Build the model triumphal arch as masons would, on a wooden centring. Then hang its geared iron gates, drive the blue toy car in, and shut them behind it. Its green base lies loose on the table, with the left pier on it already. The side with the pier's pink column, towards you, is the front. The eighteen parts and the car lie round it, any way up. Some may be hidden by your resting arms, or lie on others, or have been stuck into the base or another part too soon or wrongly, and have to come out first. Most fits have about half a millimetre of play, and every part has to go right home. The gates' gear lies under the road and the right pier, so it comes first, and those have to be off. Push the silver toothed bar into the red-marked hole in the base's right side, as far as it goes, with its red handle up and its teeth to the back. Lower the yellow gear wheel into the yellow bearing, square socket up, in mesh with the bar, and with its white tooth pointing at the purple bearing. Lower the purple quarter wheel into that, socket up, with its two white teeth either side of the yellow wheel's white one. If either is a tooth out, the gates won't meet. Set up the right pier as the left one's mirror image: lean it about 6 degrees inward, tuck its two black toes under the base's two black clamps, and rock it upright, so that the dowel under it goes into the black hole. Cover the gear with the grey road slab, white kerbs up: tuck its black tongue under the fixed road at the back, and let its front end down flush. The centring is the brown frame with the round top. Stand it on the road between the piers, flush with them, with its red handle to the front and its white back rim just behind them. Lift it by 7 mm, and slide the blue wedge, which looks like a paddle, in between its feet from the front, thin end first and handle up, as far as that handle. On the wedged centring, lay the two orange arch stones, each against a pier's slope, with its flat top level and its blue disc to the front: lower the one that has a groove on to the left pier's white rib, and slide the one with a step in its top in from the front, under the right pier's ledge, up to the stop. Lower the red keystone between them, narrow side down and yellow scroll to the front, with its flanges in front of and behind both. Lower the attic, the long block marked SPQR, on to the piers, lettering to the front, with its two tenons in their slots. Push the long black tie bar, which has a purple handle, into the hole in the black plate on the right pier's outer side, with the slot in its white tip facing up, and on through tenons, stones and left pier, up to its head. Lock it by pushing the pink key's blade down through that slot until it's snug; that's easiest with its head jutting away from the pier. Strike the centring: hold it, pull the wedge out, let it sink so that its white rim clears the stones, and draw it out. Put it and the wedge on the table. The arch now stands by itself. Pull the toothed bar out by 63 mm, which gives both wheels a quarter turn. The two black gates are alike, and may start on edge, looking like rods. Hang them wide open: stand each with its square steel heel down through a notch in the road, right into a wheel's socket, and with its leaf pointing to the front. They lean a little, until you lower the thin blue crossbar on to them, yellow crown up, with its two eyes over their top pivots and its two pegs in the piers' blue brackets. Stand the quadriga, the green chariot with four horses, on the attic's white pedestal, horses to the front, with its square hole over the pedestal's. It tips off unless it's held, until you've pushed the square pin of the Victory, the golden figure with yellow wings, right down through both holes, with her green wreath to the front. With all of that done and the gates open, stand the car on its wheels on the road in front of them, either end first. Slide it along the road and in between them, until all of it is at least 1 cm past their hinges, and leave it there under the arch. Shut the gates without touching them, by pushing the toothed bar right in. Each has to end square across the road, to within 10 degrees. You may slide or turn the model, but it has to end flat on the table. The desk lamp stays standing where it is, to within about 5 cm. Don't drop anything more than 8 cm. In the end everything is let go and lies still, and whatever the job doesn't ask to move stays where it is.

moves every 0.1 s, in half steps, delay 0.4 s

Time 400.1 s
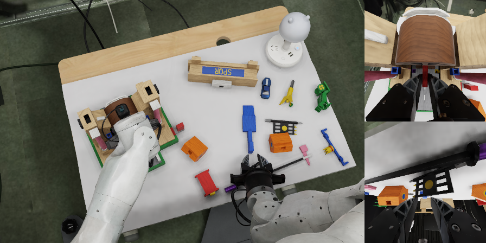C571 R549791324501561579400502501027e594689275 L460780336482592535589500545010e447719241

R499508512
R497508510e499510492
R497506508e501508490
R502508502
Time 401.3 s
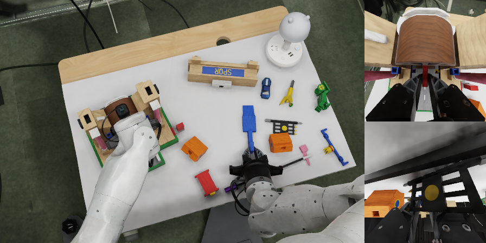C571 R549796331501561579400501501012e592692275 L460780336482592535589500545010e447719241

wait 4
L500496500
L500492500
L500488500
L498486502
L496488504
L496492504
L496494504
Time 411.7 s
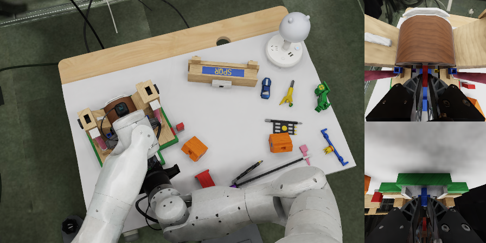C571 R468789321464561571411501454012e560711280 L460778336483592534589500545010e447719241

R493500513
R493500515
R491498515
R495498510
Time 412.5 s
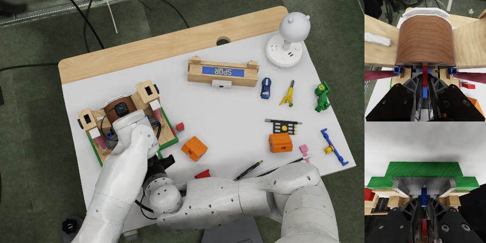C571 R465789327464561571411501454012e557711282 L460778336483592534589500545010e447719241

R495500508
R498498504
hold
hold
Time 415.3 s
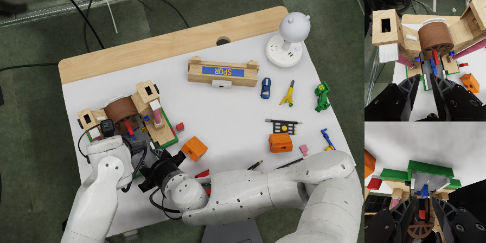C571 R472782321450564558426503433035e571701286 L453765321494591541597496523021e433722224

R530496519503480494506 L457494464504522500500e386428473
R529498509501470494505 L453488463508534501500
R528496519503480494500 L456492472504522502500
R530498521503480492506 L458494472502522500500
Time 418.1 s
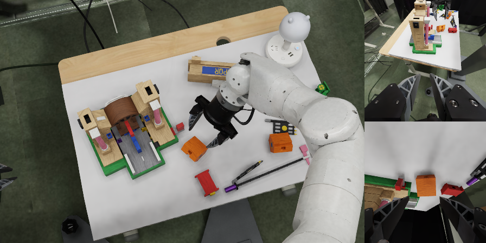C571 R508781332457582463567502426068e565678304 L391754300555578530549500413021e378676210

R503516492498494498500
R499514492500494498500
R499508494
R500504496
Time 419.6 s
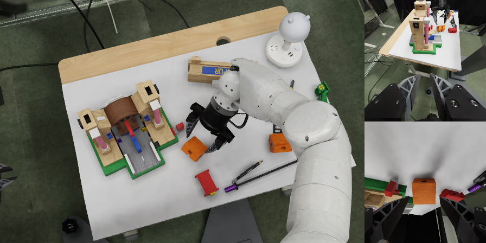C571 R507788328461583460573500431068e559683304 L391754301555578531549500413021e378676210

R495512493
R494512495
R494510495
R495510493
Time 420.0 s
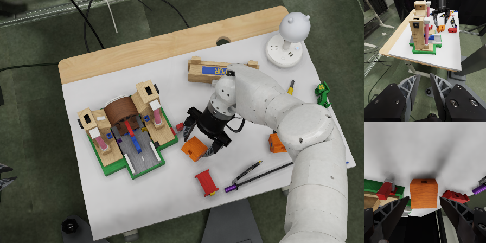C571 R505791327461583460573500431068e557685303 L391754301555578531549500413021e378676210

R495510493
R496508496
R498504498498500502460
R500502502500500502460
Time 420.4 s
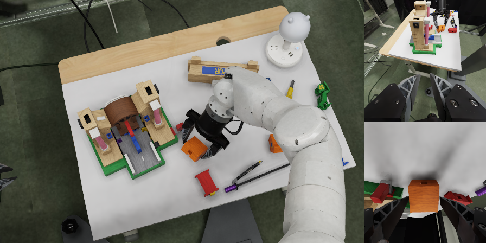C571 R504793326461583459573500431068e556686303 L391754301555578531549500413021e378676210

R500502500500500500460
R500502500500500500460
R500502500500500500460
hold
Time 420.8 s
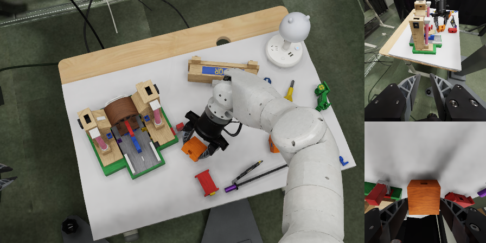C571 R503794325461582459573501431055e555687303 L391754301555578531549500413021e378676210

hold
hold
hold
R500480500
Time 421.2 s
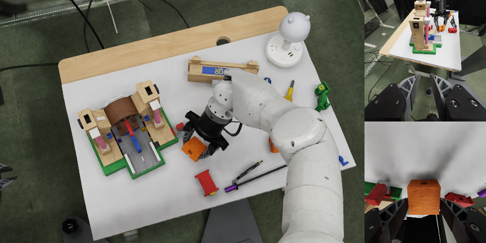C571 R504794325461582459573501432055e555687303 L391754301555578531549500413021e378676210

R500458500
R500442504502502498490
R501440506
R486422495507506493490
R473410487511510487490
R457394486515510487490
R453392489515510485490
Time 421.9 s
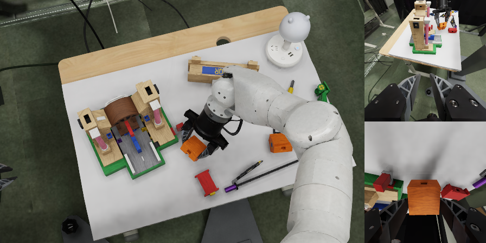C571 R502785324461583459573500431055e562679304 L391754301555578531549500413021e378676210

R440396494515510485490
R432400500518512484490
R419414510518510484490
R406424517516508483490
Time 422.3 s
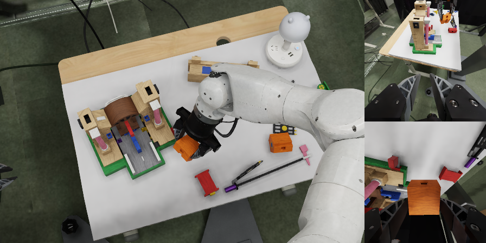C571 R496768320469590469566497425055e569667305 L391754301555578531549500413021e378676210

R410446522513508485490
R419462525511506489490
R427474525509506489490
R453482514507502493490
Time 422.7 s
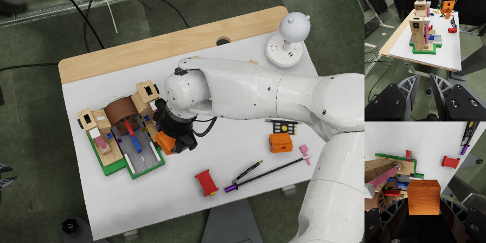C571 R482752322480596482557497418055e563659309 L391754301555578531549500413021e378676210

R450488515507500495490
R445490527507506491490e430502501
R431488532507506489490
R451492513505502494490
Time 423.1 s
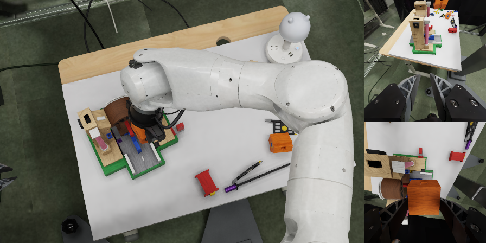C571 R470747326486598489554498416055e549656312 L391754301555578531549500413021e378676210

R452496518505502494490
R445496531507506493490
R433496532509506491490
R438506522507504491490
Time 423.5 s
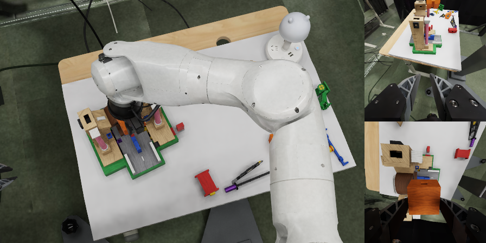C571 R459745332492600494551499414055e534656312 L391754301555578531549500413021e378676210

R446512517505502492490
R463512507
R478518500
R488526499
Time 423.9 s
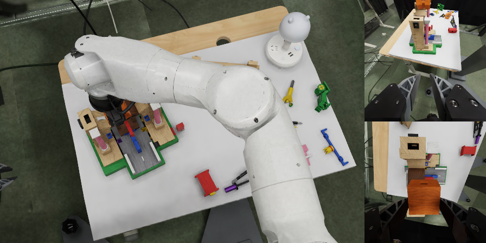C571 R450744338497600499546500411055e522656309 L391754301555578531549500413021e378676210

R492526497
R494516497
R498512498
R498512500
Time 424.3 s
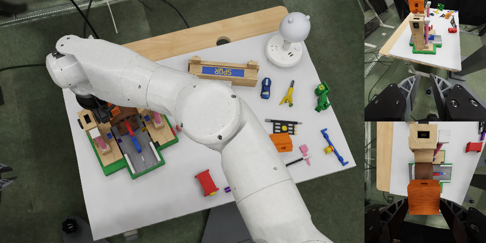C571 R444748340500600500546500411055e511660305 L391754301555578531549500413021e378676210

R498514500
R498514500
R498514500
R498512500
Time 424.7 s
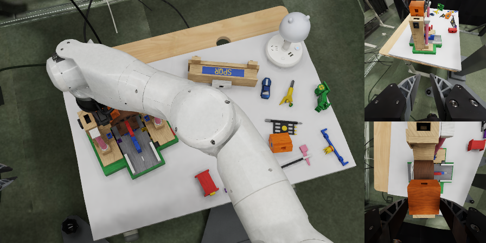C571 R443751340500600500546500411055e509662304 L391754301555578531549500413021e378676210

R498510498
R498504498
hold
hold
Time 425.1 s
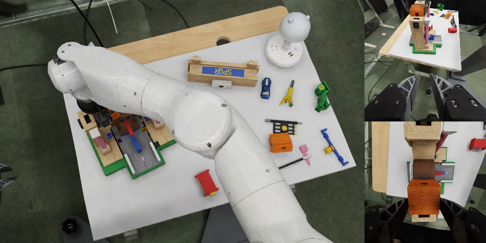C571 R443753340500600500546500411055e508664303 L391754301555578531549500413021e378676210

hold
R498506500
R498512500
R498510500
R498510500
R498510500
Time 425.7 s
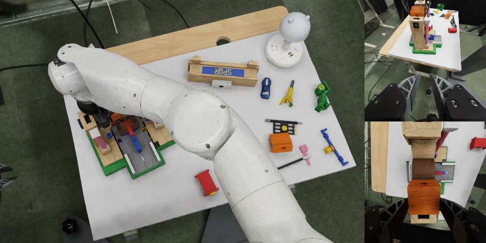C571 R443754340500600500546500411055e507664303 L391754301555578531549500413021e378676210

R498508498
R498508498
R498512500
R500510500
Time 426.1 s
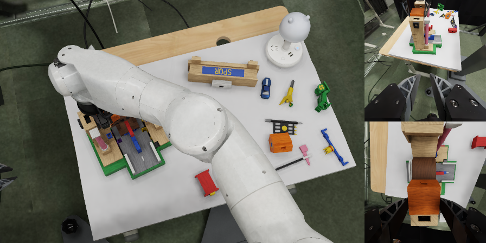C571 R442756340500600500546500411055e506666302 L391754301555578531549500413021e378676210

R500504498
hold
hold
hold
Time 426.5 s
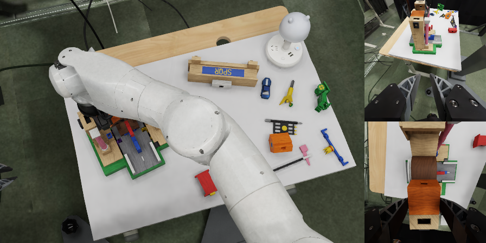C571 R442758340500600500546500411055e506667301 L391754301555578531549500413021e378676210

hold
R500502498500500500514
R500502498500500500513
R500502498500500500511
hold
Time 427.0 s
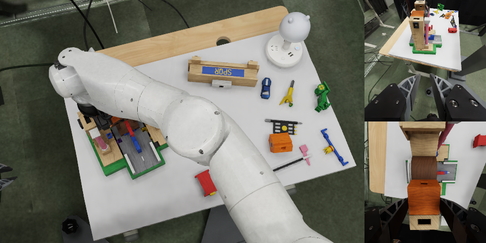C571 R442758340500600500546500411055e506667301 L391754301555578531549500413021e378676210

hold
hold
hold
hold
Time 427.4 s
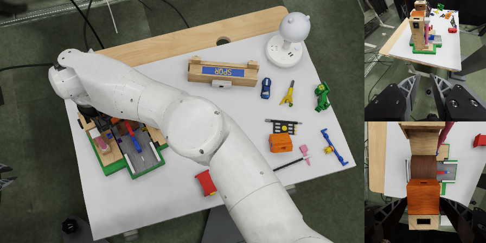C571 R442758339500600501546501411067e506667301 L391754301555578531549500413021e378676210

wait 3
R500484500
R500466500
R512442503500506500500
R524428504500512500500
R550448507500520500500
R569474509500528502500
R566490506498524500500
R568492506498526500500
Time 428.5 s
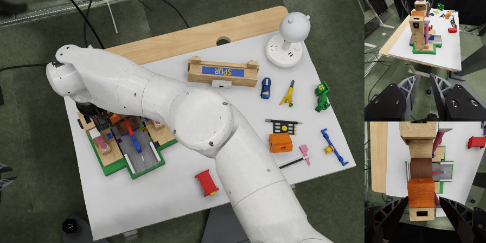C571 R443751339500600500543500410067e510663304 L391754301555578531549500413021e378676210

R568492502500528500500
R564496504498524500500e565486512
R564498502498526500500e562480508
R572494505500530500500
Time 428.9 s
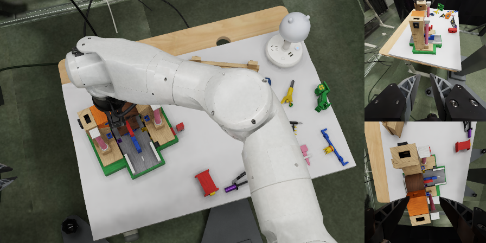C571 R455746339500600499527499404067e524658310 L391754301555578531549500413021e378676210

R564494506500524500500
R565490512502524498500
R566494506502528500500
R562496508502524498500
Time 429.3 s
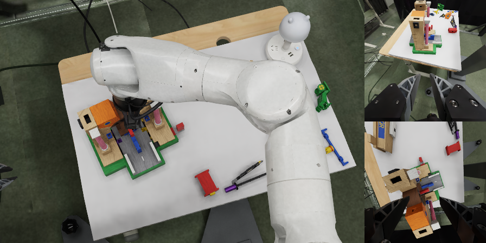C571 R469746337500600497505497400067e538653312 L391754301555578531549500413021e378676210

R562496506500524500500e539468494
R566500502500528500500
R560500506500524498500
R560506502500526500500e541486490
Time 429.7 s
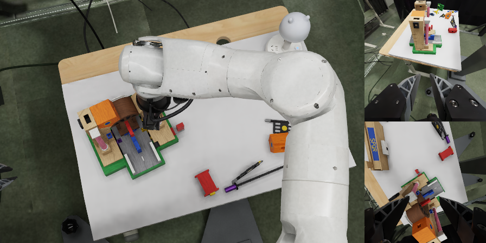C571 R482746338500600498487498401067e547646312 L391754301555578531549500413021e378676210

R568510502500530500500
R562506504500524500500
R560510502500524500500
R566516500498528500500e531482487
